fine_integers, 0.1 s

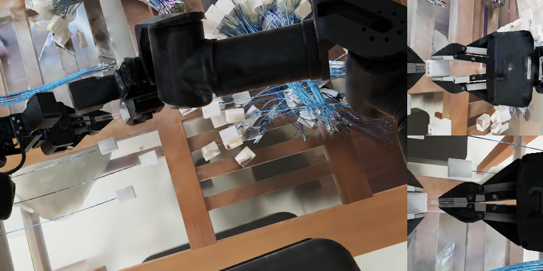R 430 84 21, -2 35 -94, 100 3 -1, 25. L 428 139 26, 2 -82 -57, -100 -3 0, 1. Camera 191 16 909, 16 -6 -98, -32 -95 0
42951,8367,2073,-19928,-20563,-3500,2480,42838,13930,2612,16719,-16217,8676,66

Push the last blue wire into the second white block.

42958,8388,2076,-19912,-20577,-3498,3980,42757,13889,2613,16683,-16219,8669,0
